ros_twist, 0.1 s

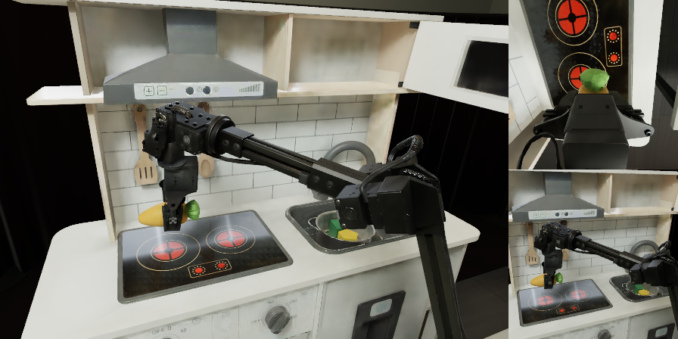R 339 228 98, 20 3 -98, -97 16 -19, 37. Camera -107 292 351, 85 -38 -38, -40 -92 3

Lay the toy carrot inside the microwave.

twist: {linear: {x: -0.054, y: -0.161, z: 0.148}, angular: {x: -0.08, y: -0.54, z: -0.02}}
gripper: {position: 0.021}
